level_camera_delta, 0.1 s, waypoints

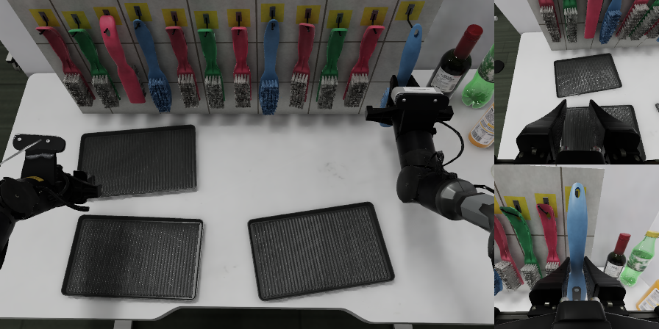R 262 634 490, 4 9 99, 100 0 -4, 22. L -328 685 326, 6 83 56, 100 -1 -10, 38. Camera 853, -3 89 46, 100 3 0

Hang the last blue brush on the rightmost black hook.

R498500500500500500478 L500500501500500500501
